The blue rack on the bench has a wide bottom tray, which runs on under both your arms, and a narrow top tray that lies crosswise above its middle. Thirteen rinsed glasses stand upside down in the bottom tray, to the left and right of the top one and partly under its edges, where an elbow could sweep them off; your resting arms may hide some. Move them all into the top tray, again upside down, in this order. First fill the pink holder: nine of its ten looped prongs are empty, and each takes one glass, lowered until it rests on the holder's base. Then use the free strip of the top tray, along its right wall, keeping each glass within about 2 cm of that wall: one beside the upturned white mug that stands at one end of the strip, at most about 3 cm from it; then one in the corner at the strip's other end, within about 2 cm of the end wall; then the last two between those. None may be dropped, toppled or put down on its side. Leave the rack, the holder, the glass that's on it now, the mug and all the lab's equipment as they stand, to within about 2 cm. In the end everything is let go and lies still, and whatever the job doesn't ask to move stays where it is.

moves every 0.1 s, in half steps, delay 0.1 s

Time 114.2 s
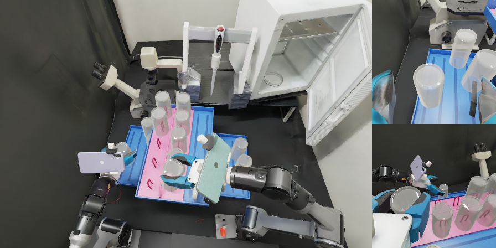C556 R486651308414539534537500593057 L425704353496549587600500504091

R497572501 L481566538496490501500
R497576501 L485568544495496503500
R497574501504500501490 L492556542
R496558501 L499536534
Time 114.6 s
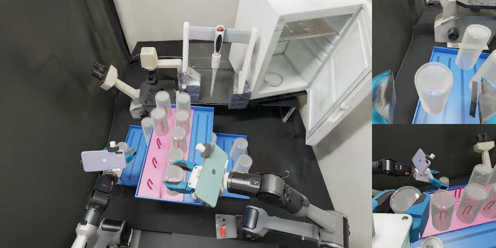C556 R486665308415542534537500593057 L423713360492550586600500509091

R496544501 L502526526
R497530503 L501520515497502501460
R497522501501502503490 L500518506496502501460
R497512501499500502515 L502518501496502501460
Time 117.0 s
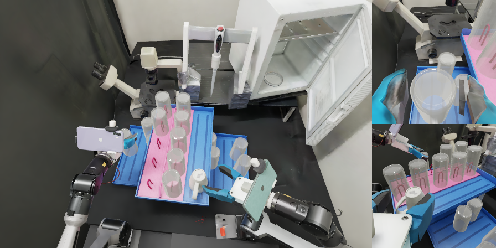C556 R525673310429539559565502576079 L438678362514551585599500484059

R586620552496554482500 L594314478522550503490
R575632561494552479500 L603330475523552499490
R565638564495550477500 L613342472522556497490
R541634568496540482500 L613376472519554494490
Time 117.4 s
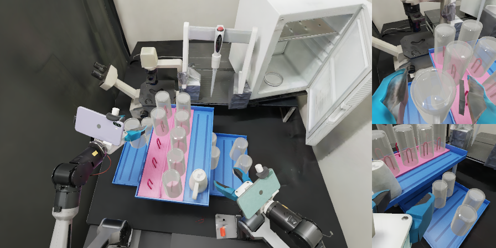C556 R538695319455548575585496553079 L453658360537548579590501457059

R520628572497532484500 L608406473518550491490
R487622576497520497500 L584436475513540492490
R465620579496512507500 L564452479512530496490
R460608575496506513500 L546452482509518492490
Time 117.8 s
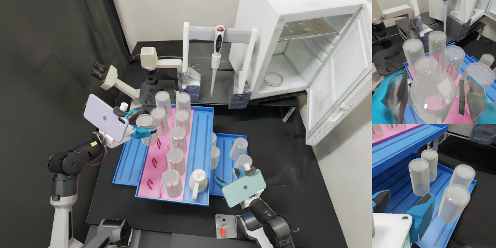C556 R539719330470554579592493539079 L465654359553548570579503438059

R464594570496502513500 L539448479508512488490
R477570556497502509500 L535446478509510486490
R489552545499500504500 L534446475509508486490
R496532530 L533444477509508486490
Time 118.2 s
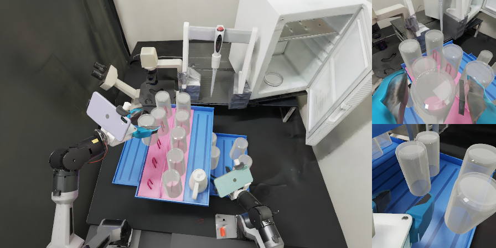C556 R535734339468555577592500539079 L465655359554549568577504436059

R499522521498498499500 L533444477509506484490
R501512511 L530448478509506486490
R501506504 L528452480507504485490
L523460482506504487490
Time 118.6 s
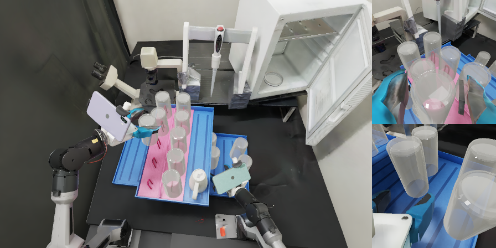C556 R534736341468555577592499539079 L468652358557547568576502435056

R500504500 L509474491504500493460
R500506500 L499488497504500499460
R502506501 L473506518506494513460
R502504501 L465516524506492515490
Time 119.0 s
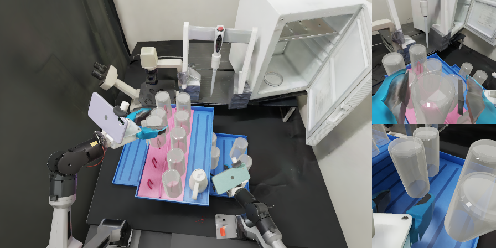C556 R534736341468555577592499539079 L474646353564541565573495432055

L470514522504494512490
R501504498 L480510516503496509490
L488508511
L496506507
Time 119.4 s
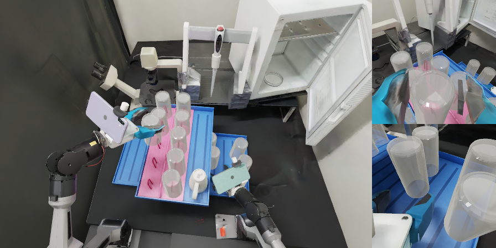C556 R534736341468556577592499539079 L470648355560543568575501434055

L498502506
L501502503
hold
hold
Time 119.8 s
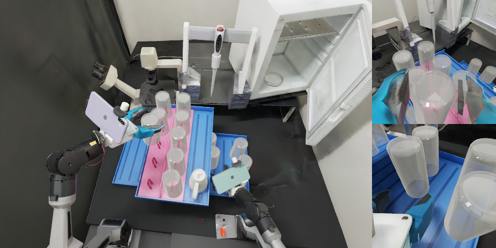C556 R534736341468556576592499539079 L470648356559543568575501434055

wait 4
R500500500500500500500 L503506499499498496490
L503514497500498494490
L504534493499496491490
L509546486499496489490
L509552486501498492490
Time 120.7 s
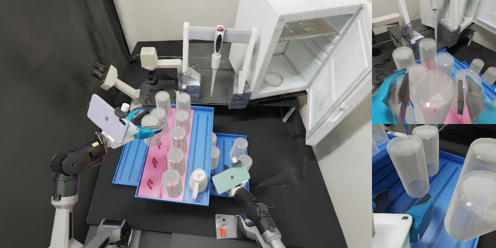C556 R534736341468556576592499539079 L469654357559542569577497436055

L508554488
L508548490504500499490
L508544490
L506536489
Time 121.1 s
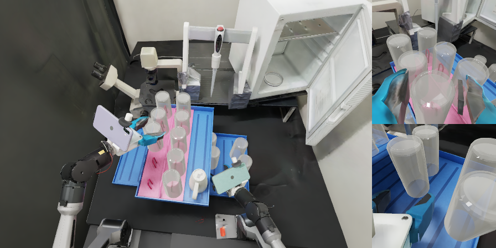C556 R534736341468556576592499539079 L470664356559542569578496437055

L501532490
L503526491503500499490
L506526489
L506526487497502501519
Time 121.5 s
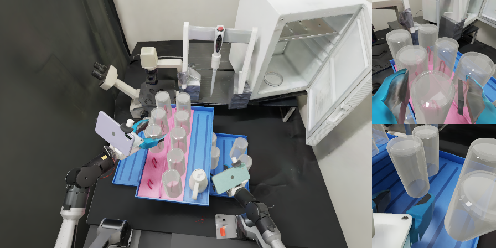C556 R534736341468556576592499539079 L470667357558539572579497439055

L507526485495504503519
L509526486494504504515
L508526484492504504500
L508526484493504502500
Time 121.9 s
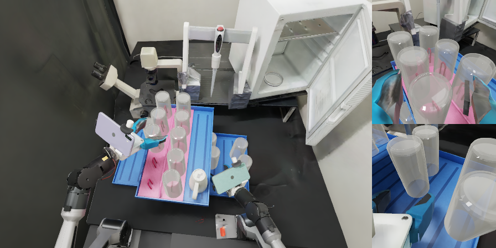C556 R534736341468556576592499539079 L470666357558538572579498438072

L505526485493504502500
L505526485493504502500
L504518489495504503500
L506516489495504503500
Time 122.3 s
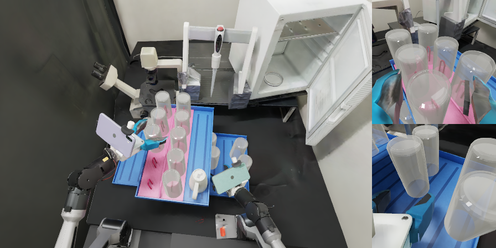C556 R534736341468556576592499539079 L470668356558539572578498438072

L496508480496500501500
L484500472
L461500460496492505500
L442498453499486510500
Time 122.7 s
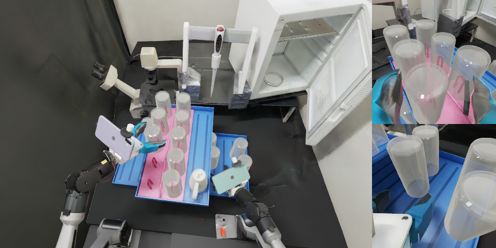C556 R534736341468556576592499539079 L468669352557541571579497439072

L425506460502480520508
L408516474502474526508
L393536498498466525513
L384552518495460522509
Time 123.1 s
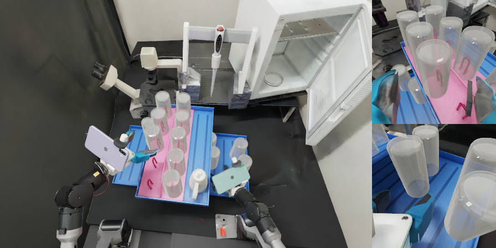C556 R534736341468556576592499539079 L456673345544548576585506448084

L391566542492454510505
L398570561493450502500
L406574585496446494500
L415578603497446489500
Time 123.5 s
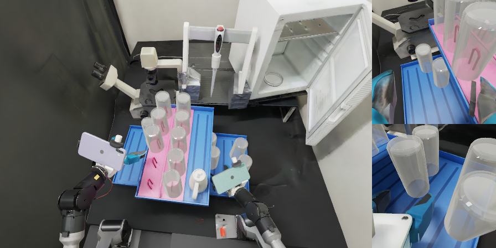C556 R534736341468556576592499539079 L440686351522555581595506471088

L428582609501452490500
L441580607506460494500
L461556586509474497500
L475532568513484500500
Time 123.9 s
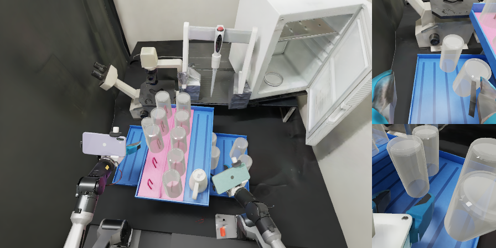C556 R534736341468556576592499539079 L429703365503557582600500496088

L490508543510494501500
L495490528509498503500
L497486520508500503500
L501488517506500502500
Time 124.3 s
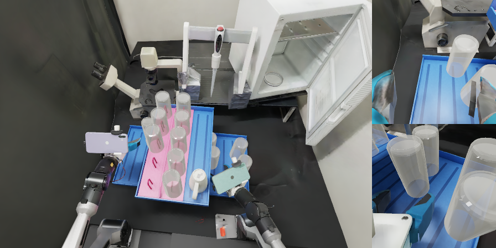C556 R534736341468556576592499539079 L428706369501555583600500499088

L501488515
L504490514
L504488512
L503488509
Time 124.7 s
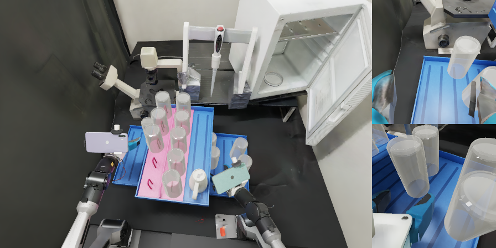C556 R534736341468556576592499539079 L428706370500555584600501499088

L503492505
L501492503
L501494503
L499496502
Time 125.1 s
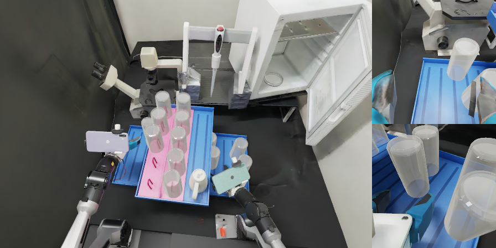C556 R534736341468556576592499539079 L428705371500554584600501499088

hold
hold
hold
L496510507502500501500
L494520513503498503500
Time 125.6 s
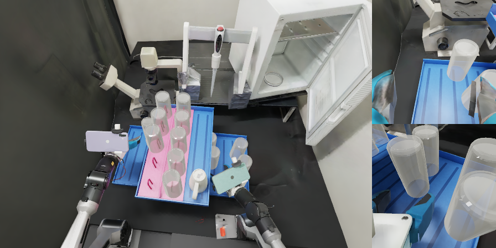C556 R534736341468556576592499539079 L429704371501553585600501498088

L488542523504500508500
L484562528505500510500
L486574523506510519500
L493572515509520524500
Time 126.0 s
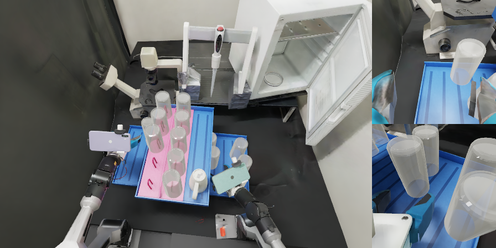C556 R534736341468556576592499539079 L427711376499550587600507497088

L506560496508532532500
L516548482508540534500
L527536469506544534500
L539534458503546528500
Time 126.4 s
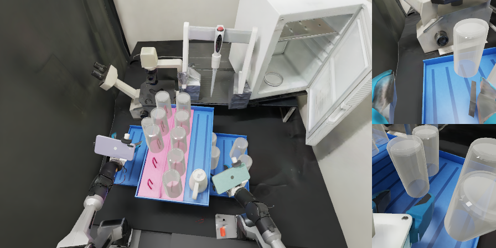C556 R534736341468556576592499539079 L428718376507544589595526480088

L557532449501544517500
L564524447501542511500
L570510454500534494500
L576504460497528482500
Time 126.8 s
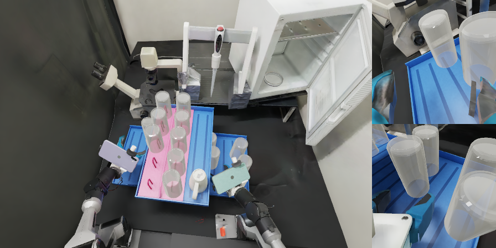C556 R534736341468556576592499539079 L438722369526545585585532457088

L577500473496522469500
L573500484492516461500
L571502502489514456500
L572498518488512454500
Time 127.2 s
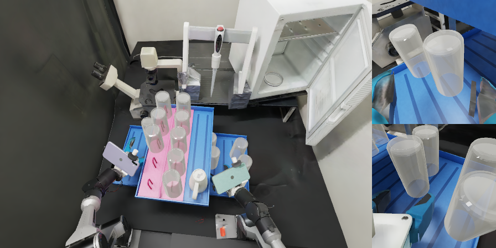C556 R534736341468556576592499539079 L451722365545542579582515445088

L558494536490508465500
L548490545496508480500
L531494540501506492500
L519498532
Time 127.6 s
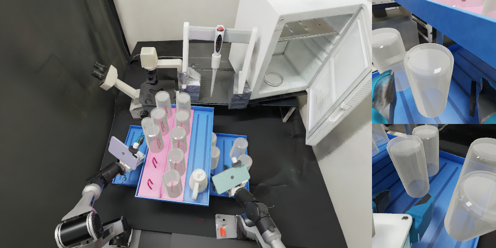C556 R534736341468556576592499539079 L460722371556538574580499440088

L506500519502500501460
L498500512500498500460
L493502508499496502460
L494506504497496501460
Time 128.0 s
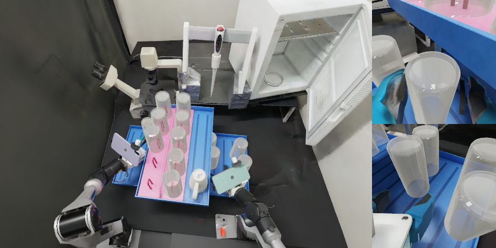C556 R534736341468556576592499539079 L461721373557537574579500439060

L492506504497498501460
L492506504497496501460
L492504504
L493506502
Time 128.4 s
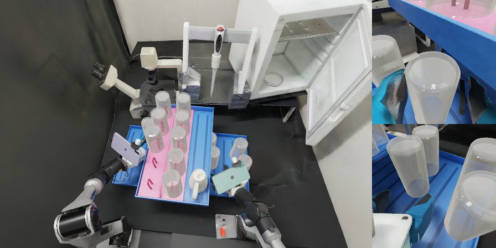C556 R534736341468556576592499539079 L462721373557537574579499439060

L499478504503498497490
L507450504507496492490
L492446506509490497490
L480444508512488502490
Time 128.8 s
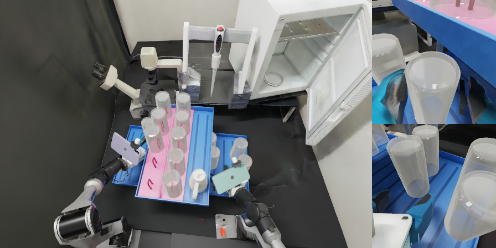C556 R534736341468556576592499539079 L460720374554537575582498442060

L454444512515478505490
L432448515515466505490
L417440515513452500490
L408432516512444496490
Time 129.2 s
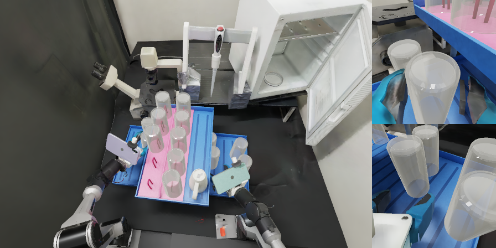C556 R534736341468556576592499539079 L450716375538537585590505457060

L425408504510446489490
L442390496509452486490
L466362470509466486490
L481336449510478489490
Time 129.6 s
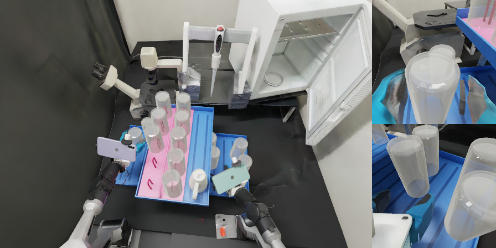C556 R534736341468556576592499539079 L438705374512535593599503486060

L497324421511494491490
L509324402510508495490
L526330395510520495490
L533336395511526497490
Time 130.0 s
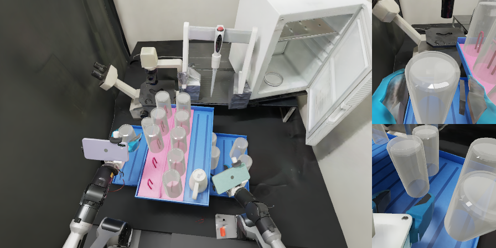C556 R534736341468556576592499539079 L438682360511535593599499488060

L550344401513534498490
L565350406514538496490
L582360413513544494490
L594368420513548492490
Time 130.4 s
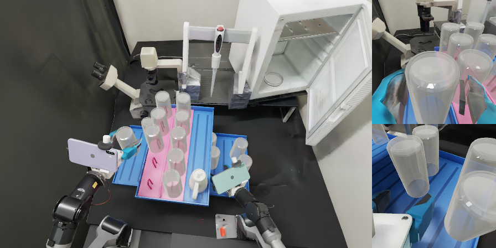C556 R534736341468556576592499539079 L447663345530535589595497469060

L603400437513548494490
L607436458509548499490
L589474479506538506490
L571492490506530508490
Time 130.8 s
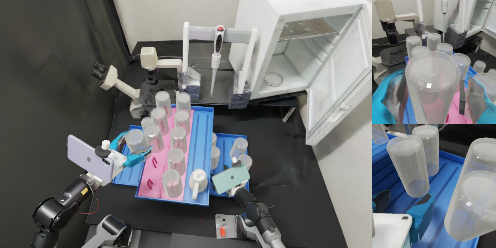C556 R534736341468556576592499539079 L463655336553535577583497445060

L540484499508518503490
L520472503511508499490
L509466505510504495490
L501466509510500495490
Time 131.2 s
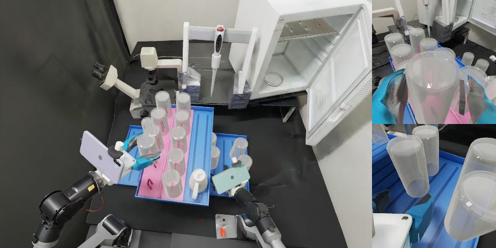C556 R534737341468556576592499539079 L468657334558538572578500438060

L501466511510500495490
L501464511511500493490
L501466509511498493490
L500470506508500494490
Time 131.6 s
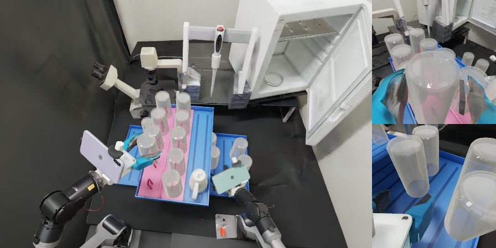C556 R534737341468556576592499539079 L468656335558536573578500438060

L499478504506500496490
L499488502
L500494500
hold
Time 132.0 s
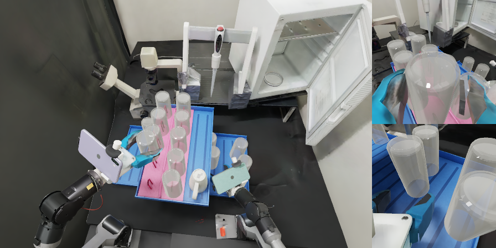C556 R534737341468556576592499539079 L469653336558534574578500438060

hold
hold
hold
L499502497
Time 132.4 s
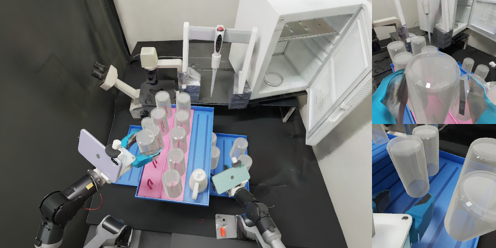C556 R534737341468556576592499539079 L469653336558533574578500438060

L499504497
L499506497
L499506496
L501506498
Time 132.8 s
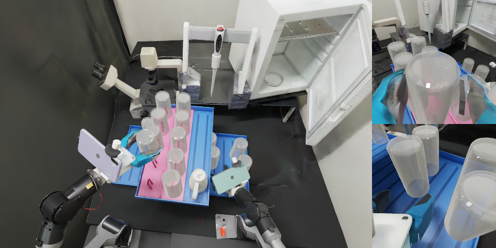C556 R534737341468556576592499539079 L469653336558533574578500438060

L501506498
hold
hold
hold
